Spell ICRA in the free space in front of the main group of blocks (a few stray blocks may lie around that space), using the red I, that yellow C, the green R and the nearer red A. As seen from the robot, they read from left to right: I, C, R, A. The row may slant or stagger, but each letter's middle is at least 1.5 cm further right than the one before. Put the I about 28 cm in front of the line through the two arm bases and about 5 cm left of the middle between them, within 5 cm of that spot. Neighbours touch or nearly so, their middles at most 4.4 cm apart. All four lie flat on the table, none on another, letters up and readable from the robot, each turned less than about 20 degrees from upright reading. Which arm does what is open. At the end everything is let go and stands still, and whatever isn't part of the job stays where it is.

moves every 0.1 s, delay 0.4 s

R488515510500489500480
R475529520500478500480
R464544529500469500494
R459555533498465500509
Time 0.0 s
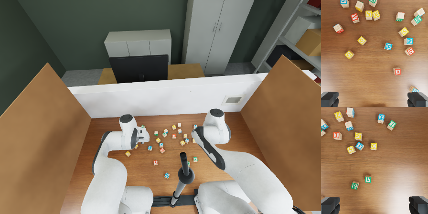C551 R570716354503600498600498505078e576629241 L450719349500600496600500502079e452630237

R458560535497463500500
R459560536497463499500
R459558539497463499500
R459556541497462499500
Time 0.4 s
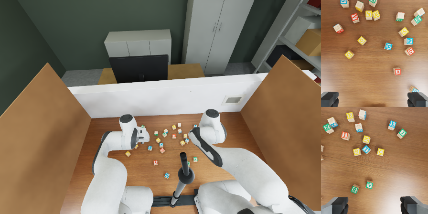C551 R564721359502600502597498525059e577627247 L450719349500600496600500502079e452630237

R459556542497462499500
R458557542497462499500
R458558542498462499500
R457559542498462500500
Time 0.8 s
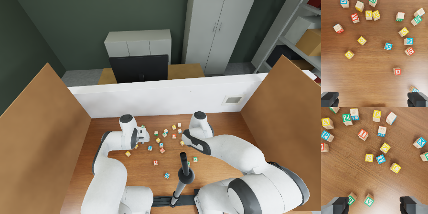C551 R550738369501600502579498562057e574623272 L450719349500600496600500502079e452630237

R457560542498462500500
R457560542498462500500
R460557539498465500500
R464555536499467500500
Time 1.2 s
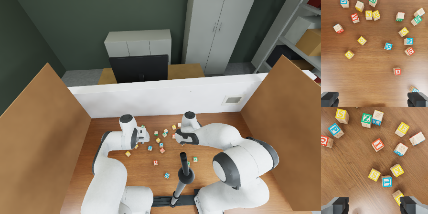C551 R540750378501600502554498584057e568625291 L450719349500600496600500502079e452630237

R473547528499474500500
R482539521500479500500
R490526515500487500500
R495516510500492500500
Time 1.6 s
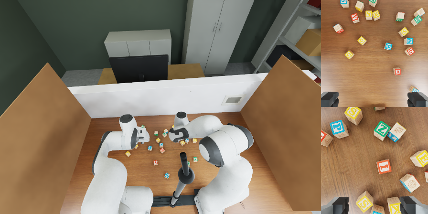C551 R527767389500600501517500599057e560634312 L450719349500600496600500502079e452630237

R497508507500495500500
R498505505500496500500
R499504504500497500500
R500505503
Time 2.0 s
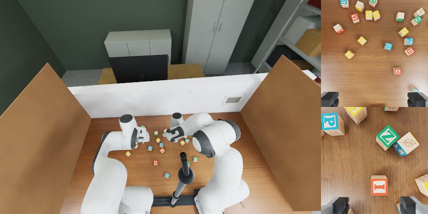C551 R523775393500600500502500600057e557640321 L450719349500600496600500502079e452630237

R500505502
R500504502
R500503501
hold
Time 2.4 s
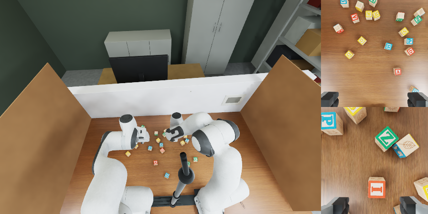C551 R523775394500600500500500600057e557641322 L450719349500600496600500502079e452630237

hold
hold
hold
R500511501
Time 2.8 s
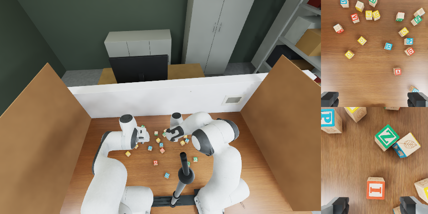C551 R523777395500600500499500600057e557642323 L450719349500600496600500502079e452630237

R499520501501501500500
R499522501
R500525501500502499500
R500523502500503499500
R501521503501504499500
R501516504501504499500
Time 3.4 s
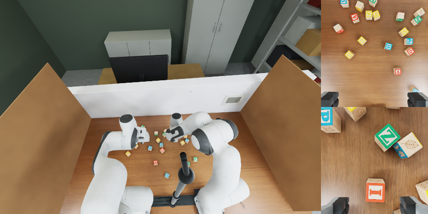C551 R523780395499600500498500600057e557644325 L450719349500600496600500502079e452630237

R501513503501503499500
R500511503501503499500
R500510502501503499500
R500510502501503499500
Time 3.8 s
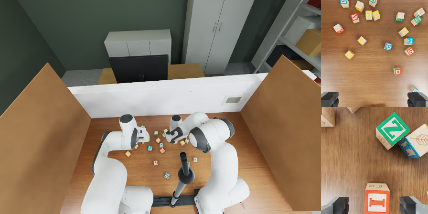C551 R523786395499600499499501600057e556647329 L450719349500600496600500502079e452630237

R500510502501503498500
R501509502501503498500
R500507502501503498500
R500504502501503499500
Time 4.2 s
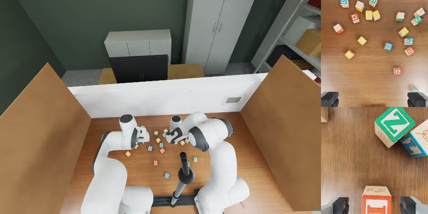C551 R523789395498600499499501600057e555650331 L450719349500600496600500502079e452630237

R500502502502503499500
R500501502502503499500
R500501501501503498495
R501501500501503498495
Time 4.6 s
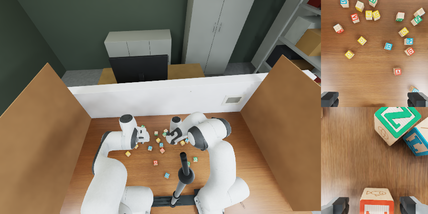C551 R523791395499600499499501600057e555651332 L450719349500600496600500502079e452630237

R500500500501502498491
R500500500501501499491
R500500500500501500491
R500500500500500500491
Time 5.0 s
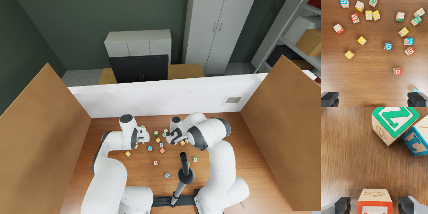C551 R523792395499600500501500600049e554651332 L450719349500600496600500502078e452630237

R501500500500500500491
R501500500500500500491
R500500500500500500495
R500500500500500500495
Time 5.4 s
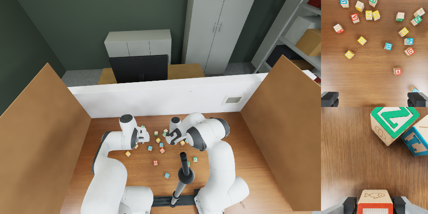C551 R522792395500600500502500600029e553651331 L450719349500600496600500502078e452630237

R500500500500500500495
R500500500500500500506
hold
hold
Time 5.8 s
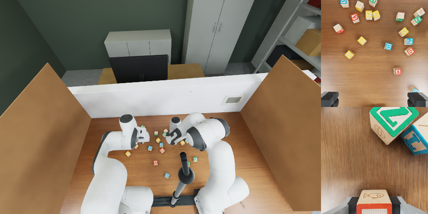C551 R523792395500600500502500600030e553651331 L450719349500600496600500502078e452630237

R500494500
R500489500
R500478500
R500467499
R497453490
R495442478
R490451462498499500500
R487463450
R486476442497499499500
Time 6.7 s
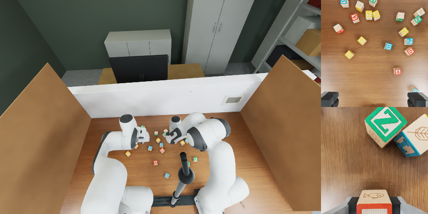C551 R522787397500600502502498600030e554648329 L450719349500600496600500502078e452630237

R492486451497499499500
R492490453
R491491454
R488492451499499500500
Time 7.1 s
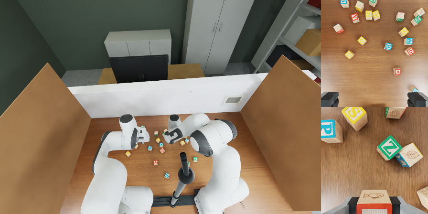C551 R517776389499600503501498600030e555641321 L450719349500600496600500502078e452630237

R491492459
R490492458
R490492456
R488492452501499500500
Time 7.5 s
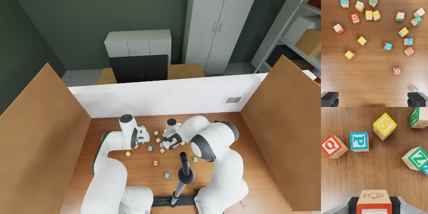C551 R512776377500600500500500600030e554638315 L450719349500600496600500502078e452630237

R492493460
R491493458500498500500
R491493457
R489493453
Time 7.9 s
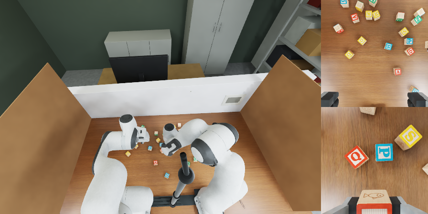C551 R508775368500600500499500600030e552636312 L450719349500600496600500502078e452630237

R492493462
R492499461501499500500
R492504461
R493507463501499500500
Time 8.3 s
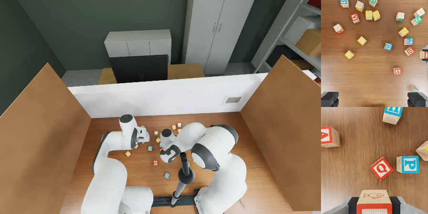C551 R502775356500600500498500600030e550634307 L450719349500600496600500502078e452630237

R497516471
R501523482
R504526492
R505527497
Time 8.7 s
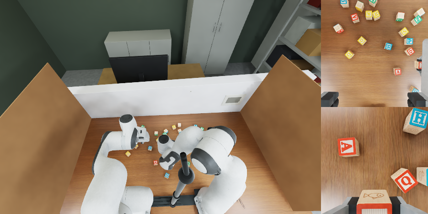C551 R497777345500600500496500600030e548634305 L450719349500600496600500502078e452630237

R504524499
R502520500
R500516500
R499511500
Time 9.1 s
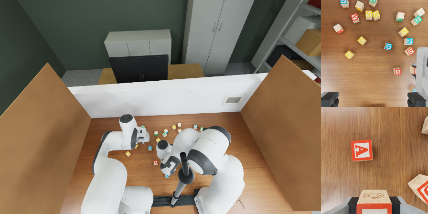C551 R497782341500600501496499600030e544636306 L450719349500600496600500502078e452630237

R499510500
R500509501
R500510501
R500511501
